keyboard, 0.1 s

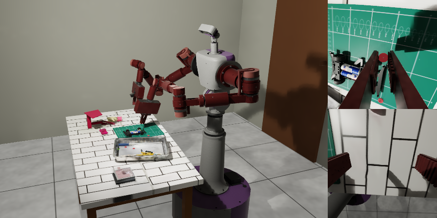R -205 749 2132, -16 98 -6, -34 0 94, 92. L -144 793 1919, -30 95 7, 83 23 50, 12. Camera 847, 0 34 94, 100 0 0

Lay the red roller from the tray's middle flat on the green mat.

L> f6 s1 x4
